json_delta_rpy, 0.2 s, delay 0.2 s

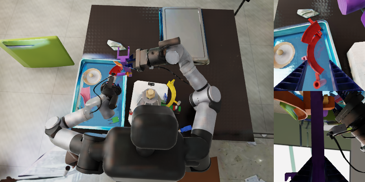R 451 117 433, 4 85 -53, -99 -2 -12, 22. L 429 199 206, 78 -6 -63, -17 -98 -12, 46. Camera -47 22 1341, 35 2 -94, 4 -100 -1

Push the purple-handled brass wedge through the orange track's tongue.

{"right": {"grip": 0.00}, "left": {"position": {"x": 1.7, "y": 3.5, "z": -3.3}, "rotation": {"roll": -3.2, "pitch": 2.4, "yaw": 3.1}, "grip": 0.46}}
